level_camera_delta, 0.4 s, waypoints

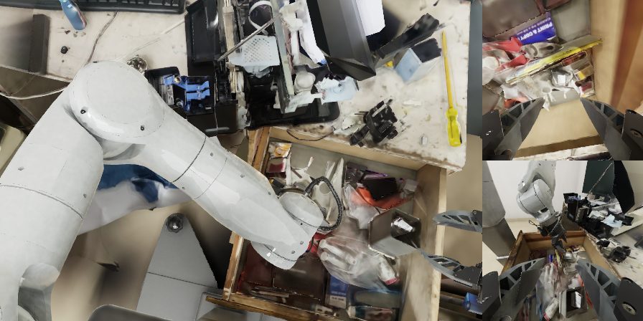R 317 652 81, -79 47 39, 44 -1 90, 55. L 123 834 196, 20 89 42, -83 -7 55, 61. Camera 786, 0 95 31, 100 0 0

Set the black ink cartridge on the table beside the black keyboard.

R500500500500500500499 L513571524496497502501
